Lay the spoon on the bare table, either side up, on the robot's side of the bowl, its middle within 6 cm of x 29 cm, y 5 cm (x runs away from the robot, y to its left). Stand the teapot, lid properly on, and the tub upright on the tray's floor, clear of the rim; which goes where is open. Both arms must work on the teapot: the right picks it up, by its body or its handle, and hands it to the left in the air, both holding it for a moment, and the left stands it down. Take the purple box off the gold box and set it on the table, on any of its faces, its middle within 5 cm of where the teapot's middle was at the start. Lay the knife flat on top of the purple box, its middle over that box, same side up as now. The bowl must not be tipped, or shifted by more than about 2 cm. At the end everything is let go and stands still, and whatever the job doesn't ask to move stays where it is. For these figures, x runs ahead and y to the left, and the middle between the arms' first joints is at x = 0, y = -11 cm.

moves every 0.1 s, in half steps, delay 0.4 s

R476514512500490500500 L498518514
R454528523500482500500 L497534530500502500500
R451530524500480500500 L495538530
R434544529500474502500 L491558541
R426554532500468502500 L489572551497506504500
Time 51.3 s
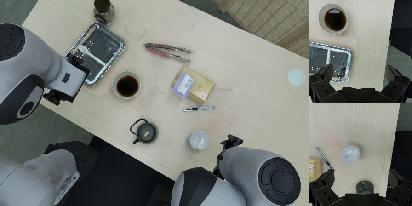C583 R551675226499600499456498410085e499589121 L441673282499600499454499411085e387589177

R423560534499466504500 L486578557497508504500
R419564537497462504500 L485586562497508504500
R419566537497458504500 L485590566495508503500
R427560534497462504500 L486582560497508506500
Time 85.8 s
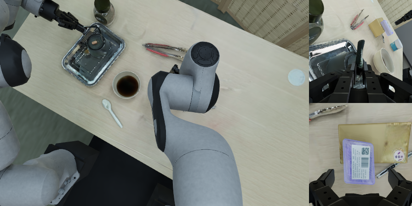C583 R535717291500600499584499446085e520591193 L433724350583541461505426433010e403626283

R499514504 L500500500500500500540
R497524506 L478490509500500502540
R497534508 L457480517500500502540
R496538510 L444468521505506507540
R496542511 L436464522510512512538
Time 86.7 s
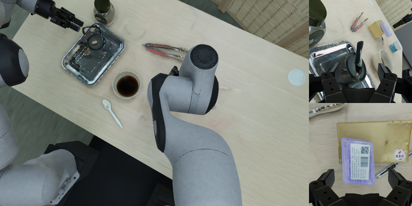C583 R534719291500600500584499446085e520592193 L429721352584540463505427432066e401626283

R498536514 L522462455538530541500
R498536514 L520462444538528541500
R498536514 L514466440538526541500
R498536514 L510468439538524539500
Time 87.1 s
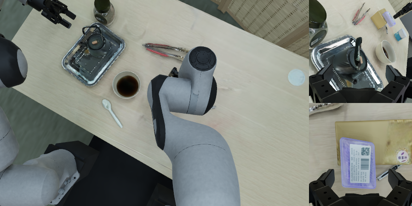C583 R534722291501600500584499446085e520593195 L425716354574553460506434425085e403622281

R498536514 L508470439536522539500
R498536514 L509470437536522539500
R500534512 L509470437536520541500
R500534512 L510470439535518542500
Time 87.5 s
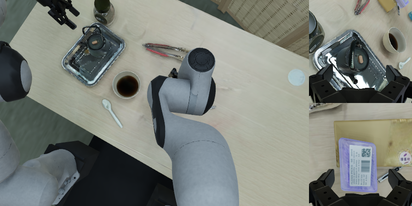C583 R534725291501600500584499446085e520594196 L430712352557573462507450414085e412610272

R500530512 L512468439537516543500
R500524512 L514468440538514541500
R500520512 L509474447528510529500
R500518514 L507476448524508524500
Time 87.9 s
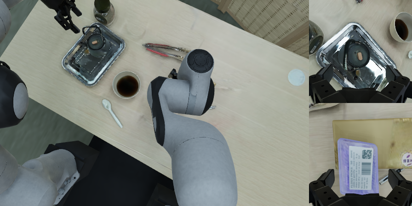C583 R534728291501600499584499446085e520595198 L434709348537588471507466406085e417599259

R500518514 L499480455521508522500
R500518514 L496482461520506524500
R500516512 L500482464519506519500
R500512510 L504482464517506517500
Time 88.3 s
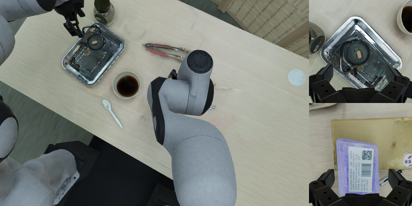C583 R534729291501600499584499446085e520595198 L438705344519597484507482402085e418591247

R500506510 L504482466516506515500
R502500511 L504482466516506515500
R503496509 L503482468516506513500
R501496504 L503484472513506508500
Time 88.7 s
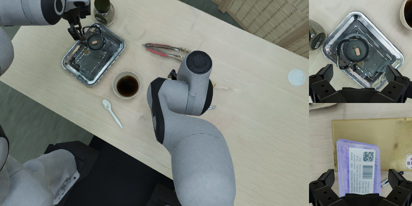C583 R534730291501600500584499446085e520596199 L439704341508599491507491401085e417588241

L500488474509506506500
L496490477508506503500
R499500496 L493492481508506503500
R499500496 L495494483508506501500
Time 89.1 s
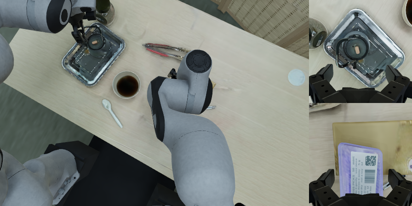C583 R534731292501600500584500446085e521597201 L440702339501600496507496400085e416586237

R499500496 L495492483506506501500
R499500496 L497492481504506501500
R499500496 L499494484
L500496490
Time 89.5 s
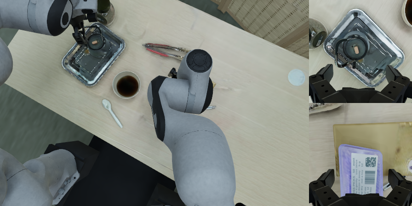C583 R534731293501600501584500446085e521597201 L441702338500600497507497400085e415586236

hold
L497502504
L497504506
L499504508
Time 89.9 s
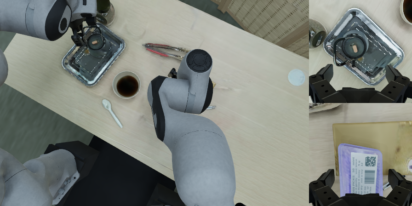C583 R534731292501600500584499446085e521597201 L440701336500600500504500400085e413585233

L499504508
L499504506
L499504506
L501504506
L501504506
L501504506
L501504506
L501504506
L501502506
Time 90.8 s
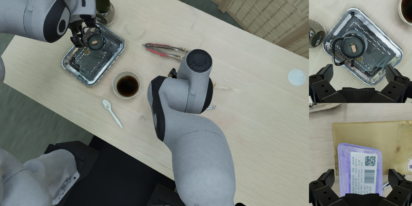C583 R534731292501600500584499446085e521597201 L440700335500600500504500400085e412584232

L501500506
L501500504
L500498502
hold
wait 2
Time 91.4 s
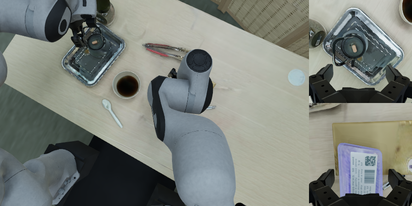C583 R534731292501600500584499446085e521597201 L440701336499600500504500400085e413584233

R500498500500498500460
R500498500500498500460
R500498500500498500460
R500498500500498500460
R500498500500498500460
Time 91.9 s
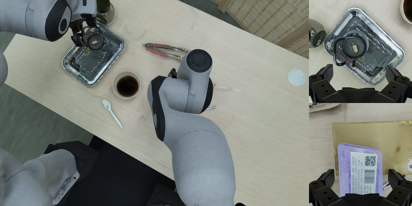C583 R534731292501600500584499446085e521597201 L440701336499600500504500400085e413585233

R500498500500498500460
R500498500500498500460
hold
hold
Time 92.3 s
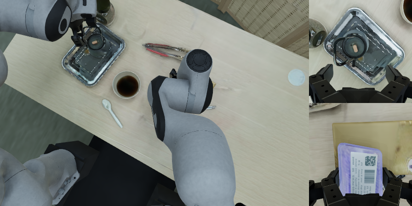C583 R534731292501600500584499446062e521597201 L440701336499600500504500400085e413585233

hold
hold
R497474495500504500490
R493450491500506500490
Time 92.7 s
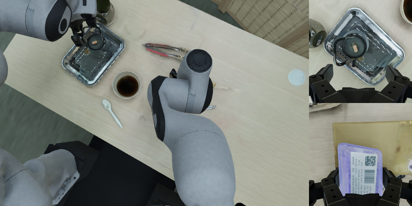C583 R534731292501600500584499446062e521597201 L440701336499600500504500400085e413585233

R475448467500516500490
R456454446502524500490
R441470427502530500490
R432490409500534500490
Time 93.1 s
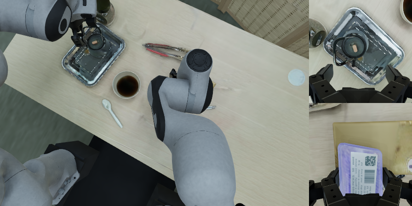C583 R534730292500600499585499447062e521596200 L440701336499600500504500400085e413585233

R431504403500538500490
R437510406502538498490
R440516411504540499490
R442520413507542497490
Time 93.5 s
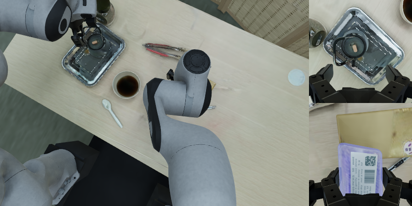C583 R529724288500600499580500440062e519592194 L440701336499600500504500400085e413585233

R447520420507540497490
R445522420507540497490
R445522420507540497490
R448522424507538497490
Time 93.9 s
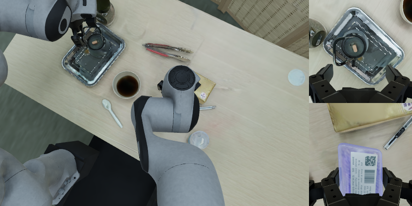C583 R519725275499600497569498427062e516588186 L440701336499600500504500400085e413585233

R448526424507538497490
R448530424507538497490
R448532424507538497490
R450538427507534497490
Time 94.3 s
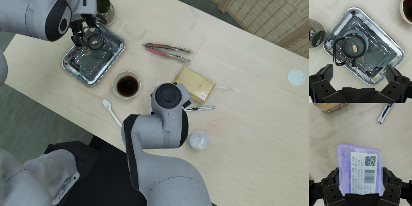C583 R511729265499600497554498416062e514586182 L440701336499600500504500400085e413585233

R452540433507530497490
R461538443506526499490
R469534454506522499490
R479536468506518499490
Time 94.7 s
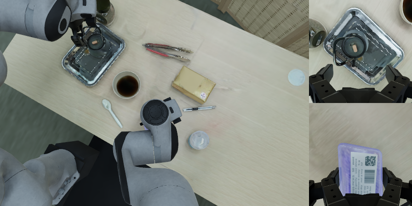C583 R503733254500600497539497408062e512585179 L440701336499600500504500400085e413584233

R485538479504516499490
R490540488504512499490
R491540492504510499490
R492540497504506499490
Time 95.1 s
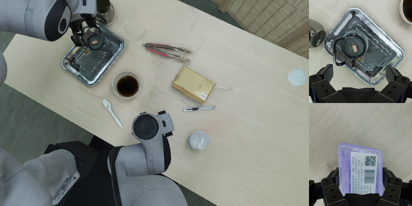C583 R497738246500600498528498404062e511585179 L440701336499600500504500400085e413584233

R494540497504506499490
R494538497
R494536499
R494530499
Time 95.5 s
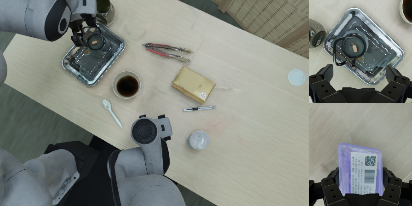C583 R496741244499600498524498403062e510586181 L440701336499600500504500400085e413584233

R496524501
R495520503
R495516503
R495514505
